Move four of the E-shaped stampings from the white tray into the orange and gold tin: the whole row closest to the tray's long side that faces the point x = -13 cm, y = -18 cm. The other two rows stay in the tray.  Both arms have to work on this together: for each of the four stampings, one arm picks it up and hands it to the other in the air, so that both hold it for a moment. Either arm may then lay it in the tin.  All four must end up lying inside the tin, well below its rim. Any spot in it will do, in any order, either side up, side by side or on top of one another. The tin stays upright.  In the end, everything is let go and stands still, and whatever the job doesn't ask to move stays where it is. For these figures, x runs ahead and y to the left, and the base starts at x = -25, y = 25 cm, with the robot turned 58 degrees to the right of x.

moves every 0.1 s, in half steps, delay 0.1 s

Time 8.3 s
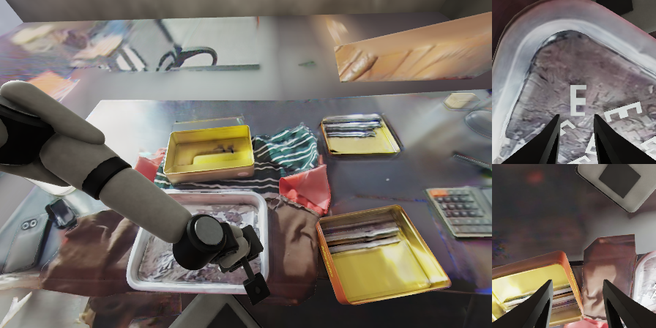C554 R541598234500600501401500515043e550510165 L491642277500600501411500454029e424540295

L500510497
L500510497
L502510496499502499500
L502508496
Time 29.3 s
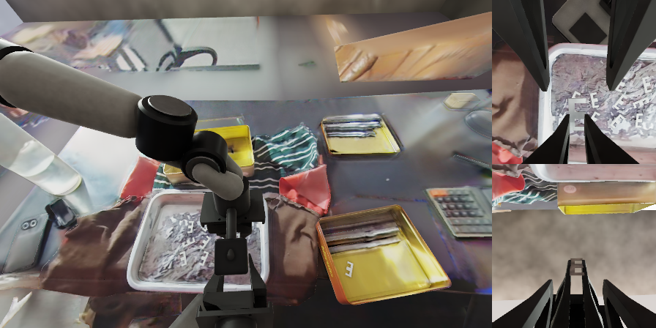C554 R492597269495537593400499495043e549519188 L492600277501596471400500495012e409511295

L501490483
L499492490
L497496494
L500498494
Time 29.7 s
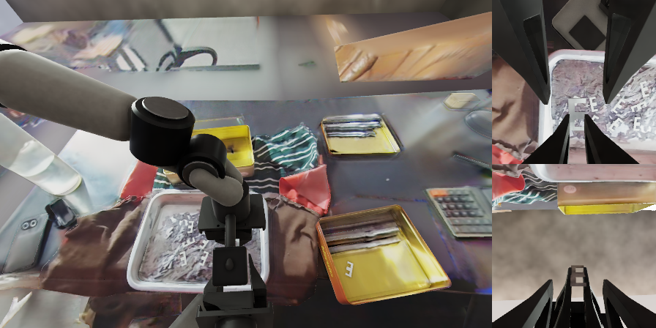C554 R492597269495537593400499495043e549519188 L492599274501595470400500496012e409511295

L500498494
L501496489
L501494489
Re498492510 L502496493
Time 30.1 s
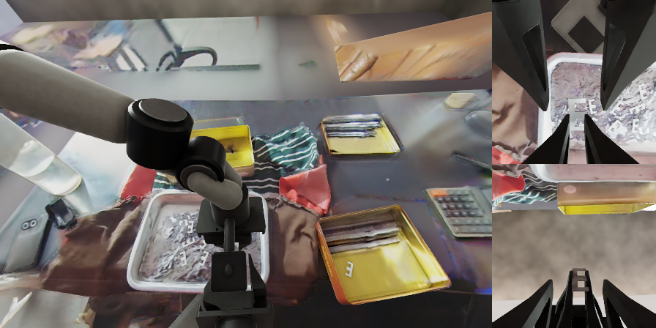C554 R492597269495537593400499495043e549519188 L491598272501595470400500496012e409511295

R500500500500500500464e498492510
R499498501500500500464
R499498501500500500478
hold
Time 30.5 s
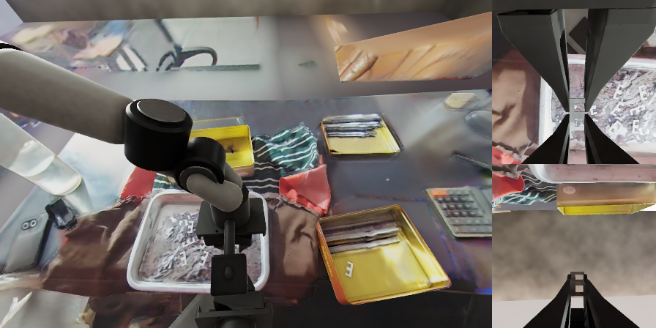C554 R492597269495538593400499495012e548519189 L492598272501596470400500495012e409510295

hold
hold
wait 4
L500496503500500500517
L500492506501500499517
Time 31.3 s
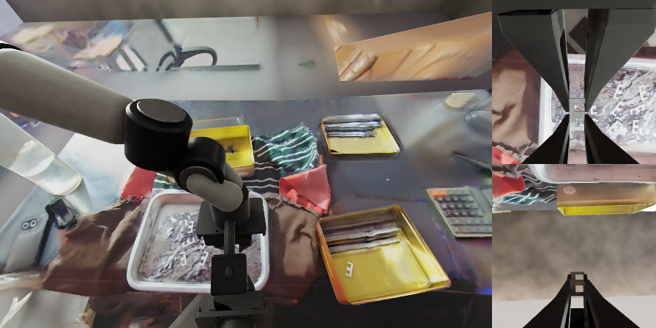C554 R492597269496538592400500496012e548518189 L492598272501595470400500495018e409510295

R499494484 L499478517501500499511
R499488469 L502464526
R519486464 L494472529504504499500
R541486474 L485486528507506499500
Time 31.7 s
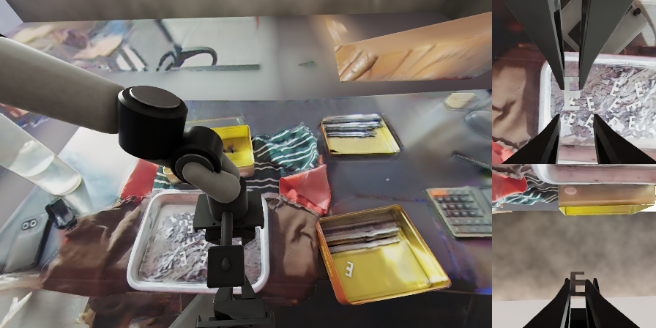C554 R494596265496538592400499496012e548515186 L491593275501596471400500496029e407508294

R561492487496502501490 L472510520507506499500
R570502496489506502490 L468526515507508499500
R574502501487506501504 L469532507507508499500
R547502501493502501500e497488464 L484518506506506497500
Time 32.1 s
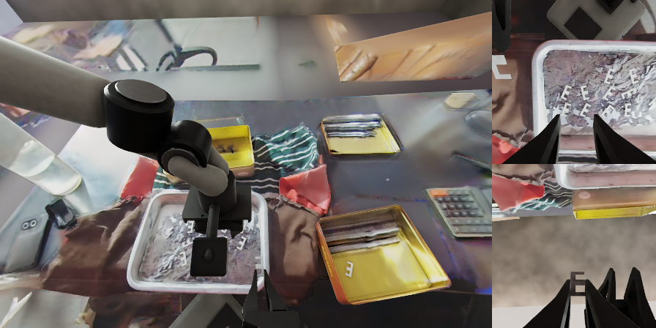C554 R506595263498544590400497499012e548509180 L485597278500597476400500501029e404506292

R549506504490506501500e499492463 L483522502504506499500
R558516501480508505490 L483528502506508497500
R568518503476510506490 L473538500506508497500
R544504506489504502504 L484524501503504497500
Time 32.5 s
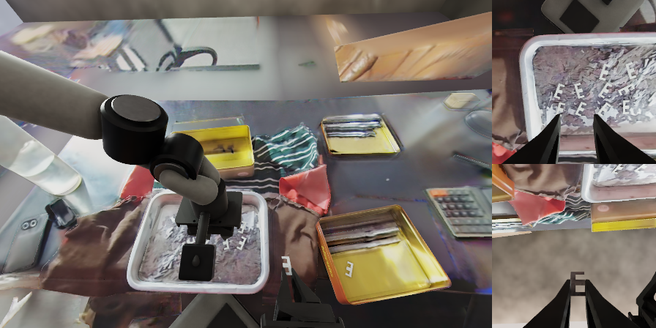C554 R517598264502554584400495505012e548506175 L481602278500598479400501505029e403507292

R546510506489506502500e501504477 L486524502504504499500
R555520504480508505500e504506480 L484532503506508497500
R569522505478512506490 L476542500506510497500
R540520496486506505490 L484526503504504499500
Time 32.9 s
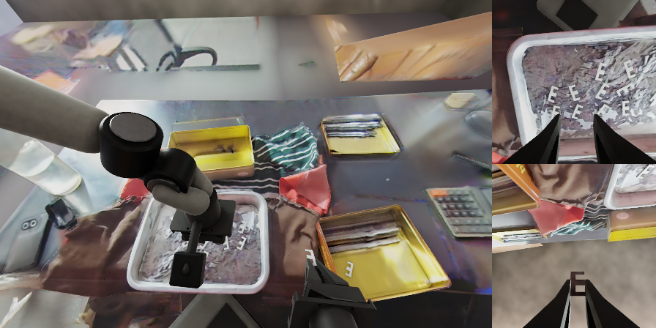C554 R529600266505563578401494511012e547505173 L477608278500598482401502510029e402509292

R542522502486506502504 L486526505504504499500
R552526510480506505500 L486534505507506499500
R570530512477510505500 L479544503507508499500
R535516509487504504490 L487528501504506499500
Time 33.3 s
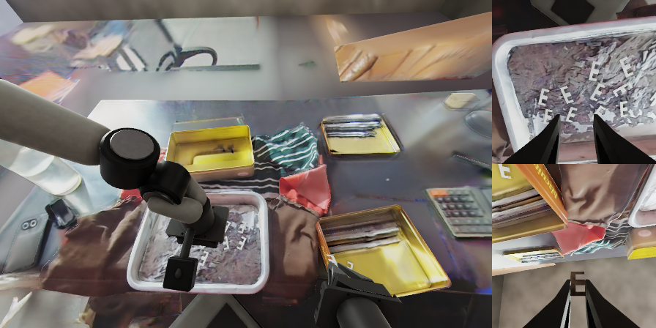C554 R539604266509571569402495518013e548505175 L474613278499599485401501513029e402510292

R532522509487504504490 L494526503506506497500
R542536508481506506504 L491534502506508497500
R564540514480510505500 L484544501506508497500
R529530506487504506490 L490530501504504499500
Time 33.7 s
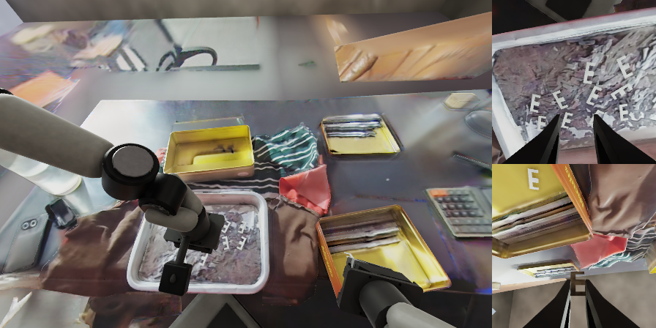C554 R550608269512579561403496524013e549506180 L471620278499599489402501518029e402513292

R520538504487504506490 L494528500504504499500
R531550507480508508504 L496536504506508497500
R548558511477510507500 L490546501506508497500
R522536507487504506490 L493530498504506499500
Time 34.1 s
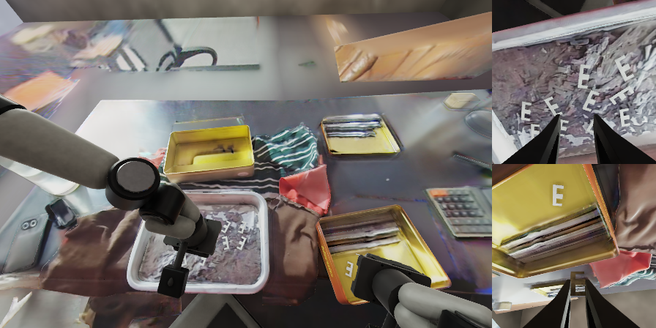C554 R560617271513587548405497532013e549511187 L468627278499600492402501522029e403516293

R508546503487504506490 L497530500506506497500
R514562504480508508504 L498538504507506496500
R522568507478510506500 L494544503506506497500
R507548505487504506500 L496530496503506500500
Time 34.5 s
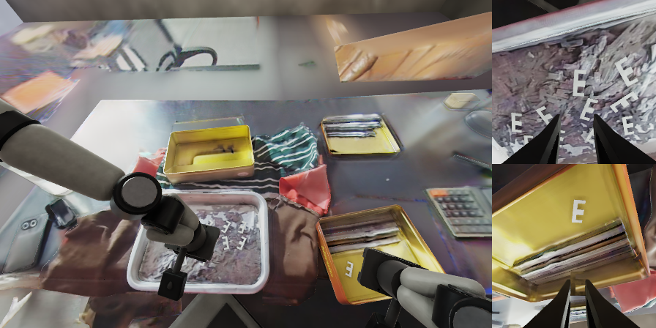C554 R566626271514592537407499537013e549517195 L467634278500600496403501526029e405520293

R497542503490504507490 L503524500504506499500
R497544500488504505490 L506522503506504497500
R497542500490504504504 L500524503
R492536500491502505500 L501520499501504499500
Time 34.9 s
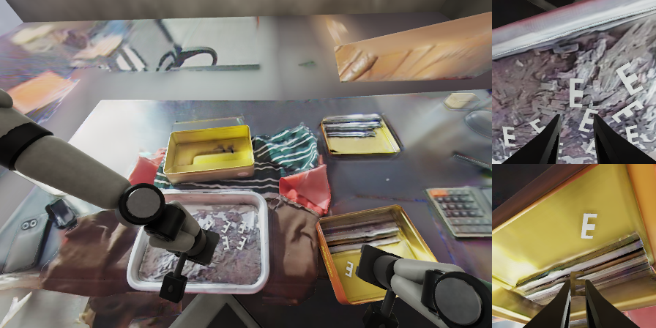C554 R567633272512595530408499540013e547523201 L467638278500600498404500528029e406523294

R493530498493502504490 L503516503
R496524498494502503490 L504514502503504497500
R493522498494502503504 L503510500
R496518498 L503510500
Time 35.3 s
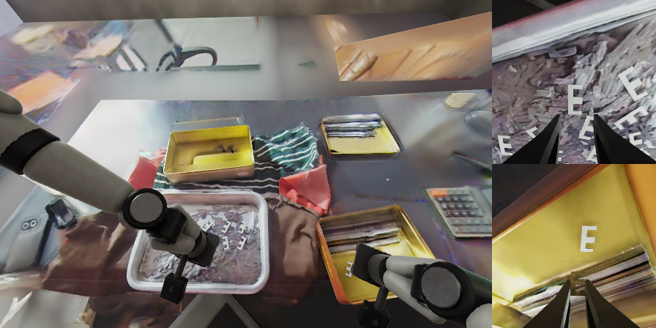C554 R567637272512596526409500542013e546527204 L466641278500600499405500530029e407525294

R496518498496502501490 L503508503
R497518497 L504508504
R497518497494500503504 L506508503503502497500
R496516496 L506508503
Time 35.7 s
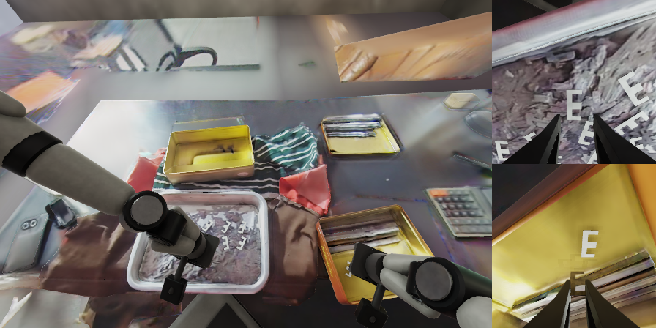C554 R568639272512597523410501543013e545528206 L466642278500600500405500530029e407526294

R496510498499500501490 L504504502
R493508498 L503502503
R493506498500500503504 L503502503
R493506498 L503502503
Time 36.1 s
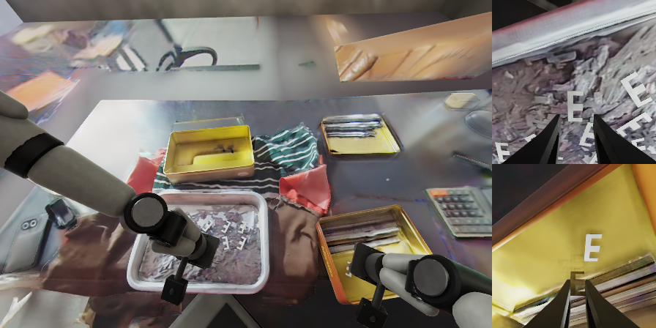C554 R568640272512597522410501543013e545529207 L466642278500600500405500530029e407526294

R493506498 L503502503
R496506498500500503490 L503502503
hold
R500500500500500500504
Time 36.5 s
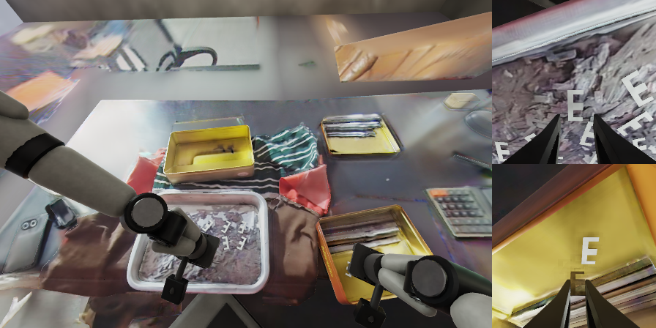C554 R567640272511597523410500544013e545530207 L467643278501600500405501531029e407526294

hold
R499500499500500500490
R501500499500500500517 L503504500
R500500500500500500517 L503508500
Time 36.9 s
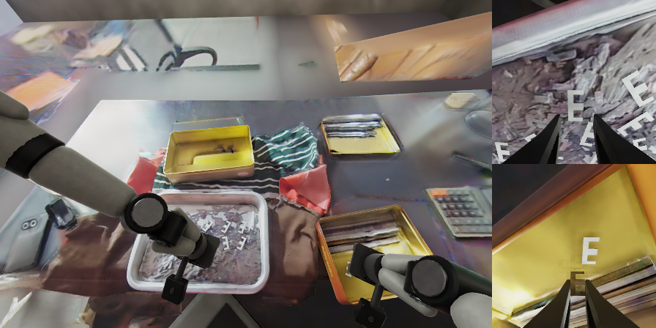C554 R567640272511597523410500544014e545530207 L467643278501600500405501531029e408527294

R500500500500500500515 L503510500499502501500
L503508500
L504506502
L503504500
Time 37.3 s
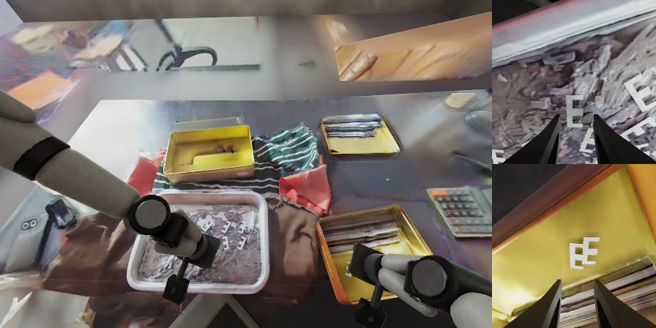C554 R567640272511597523410500544028e545530207 L467645278500600500405500531029e408528294

L504504502
L504504502
L504504502501500499495
L504504502501500499495
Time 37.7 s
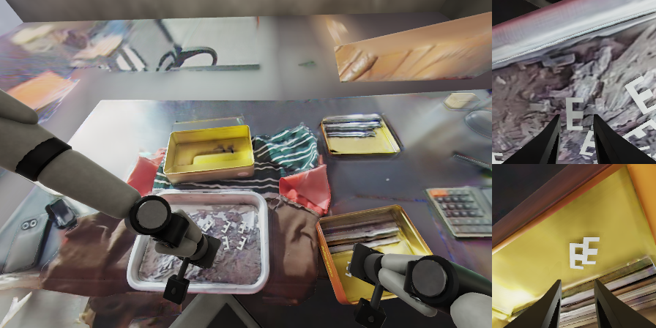C554 R567640272511597523410500544028e545530207 L467645278500600500405500531027e409528294

L503502500500500500495
L501500501500500500495
L500500500500500500495
L499494501500500500495
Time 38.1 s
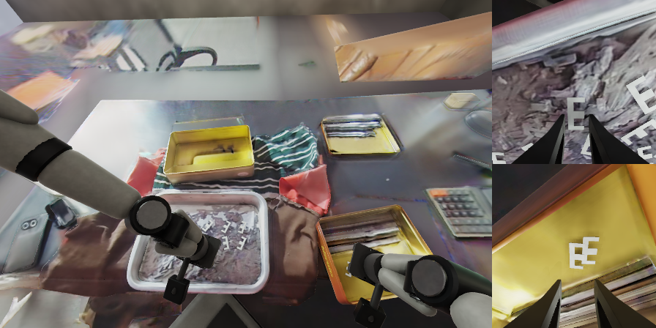C554 R567640272511597523410500544028e545530207 L467645278500600500405500531020e409528294

L500494500500500500495
L500496500500500500495e503506500
L499498499500500500495
L500496500500500500495
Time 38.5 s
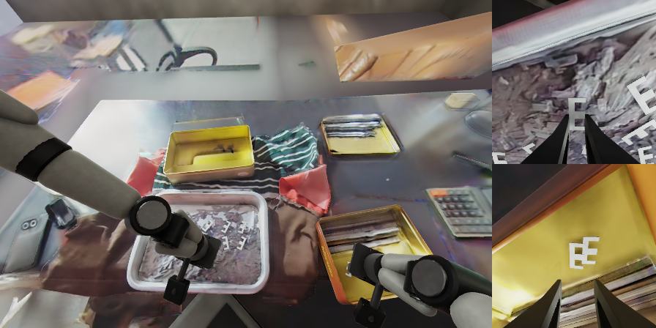C554 R567640272511597523410500544028e545530207 L467645278500600500405500532013e409528294

L499496501500500500495
L499496501500500500495
L499498501500500500508e503506500
Le504508502
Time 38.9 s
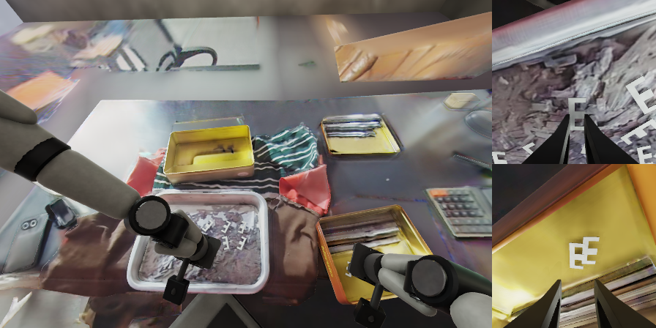C554 R567640272511597523410500544028e545530207 L467645278500600500405500531012e408528294

Le506508500
Le506508500
Le506510500
R492478494509496498516 L501488499499496501500
R483456491516490497516 L506474500496494501500
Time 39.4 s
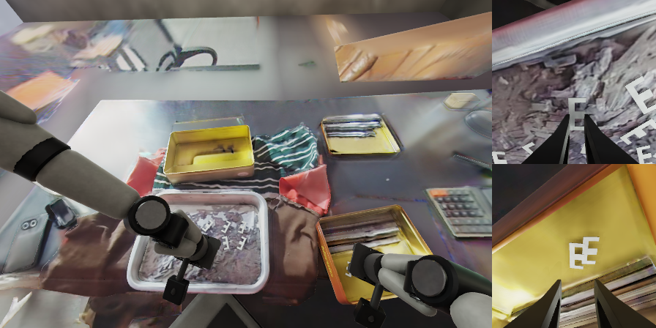C554 R566640272511597524410499543032e545529205 L467645278500600500405501531012e408528294

R473450476522490494509 L510466502493492501500
R473452468524492491500 L516464512494490503500
R458464457522490494500 L519464509494492503500
R454472461522490494500 L521466505493492501500
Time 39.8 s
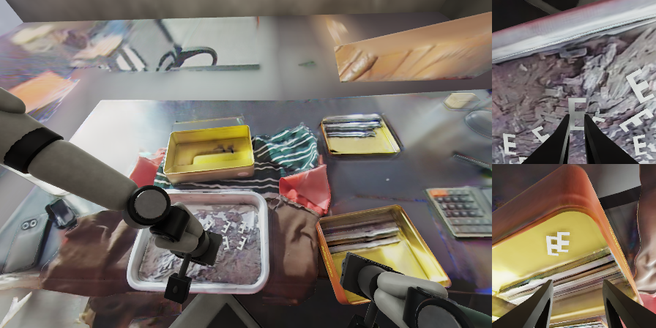C554 R555632267509591541406495533043e549521193 L469638278500600495403501525012e407525294

R454476464523492493500 L521468505493492501500
R448480463523490493500 L522468507494492503500
R444482465522490494500 L524466505494492503500
R442480472523490495500 L525466504493492501500
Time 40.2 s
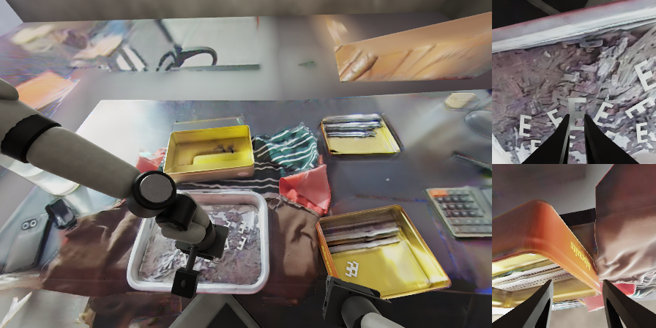C554 R544629260509583556403494525043e550517183 L474632279499599490402501519012e407522295

R440480476523490495500 L525468504493492501500
R441474489523492495500 L527470506493492501500
R438470503523492495500 L527468503493494501500
R437462514523490495500 L527468503494494500500
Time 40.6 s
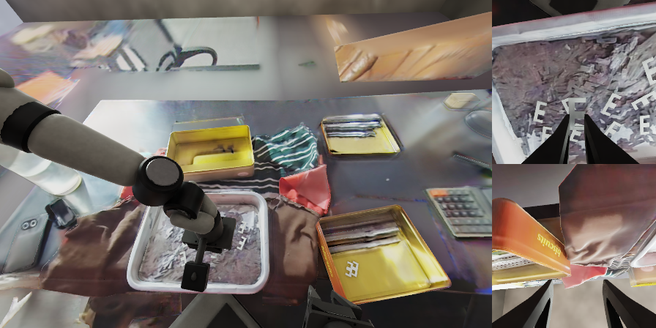C554 R532623258508571570402494517043e550517178 L478627280499599485401501513012e408520295

R426454516526486496500 L533456500493492501500
R414444518530484494500 L538444500491490502500
R408438524534484493500e500516500 L544436504490488501500
R407440525536484495500e500522508 L541438503490488501500
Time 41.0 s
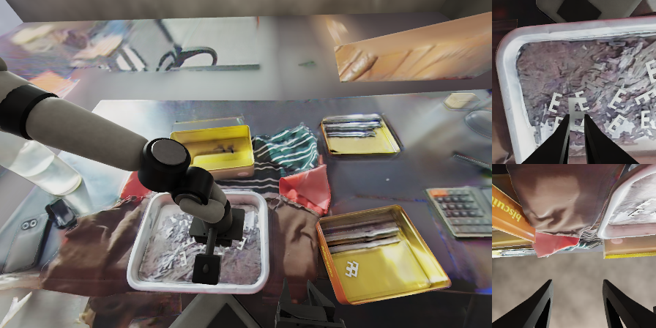C554 R517612262503555584400498505043e550518178 L485617280500598479400501506012e409518296

R403442524530486497500 L533440500491488502500
R403442524527486497500 L531438496491488502500
R410442525516492499500 L524442494492490500500
R421446523506496500500 L516448497493490501500
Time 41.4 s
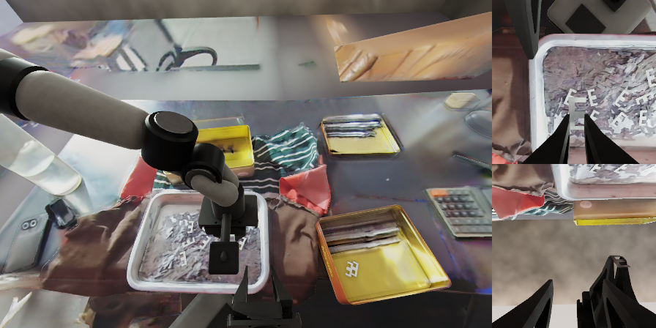C554 R498602266497540592400499496043e549521182 L491605279501596472400501499012e409514296

R455464516 L506468495496494501500
R487488506e498488521 L503484497
R506500503e496488517 L500492492
R507502502 L499494490
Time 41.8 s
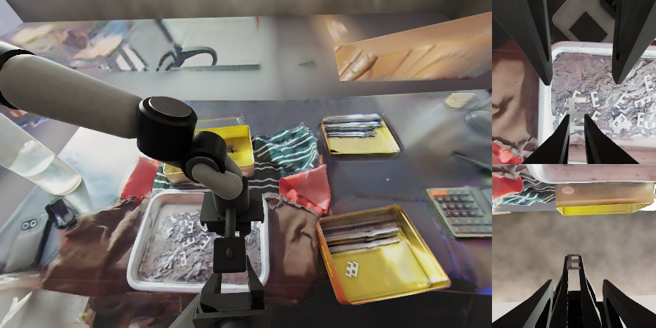C554 R491597268495538592400498495043e549520187 L492601278502596471400501496012e409512295

R506500500 L499496493
R507502499 L497498497
R506500500
R506500500
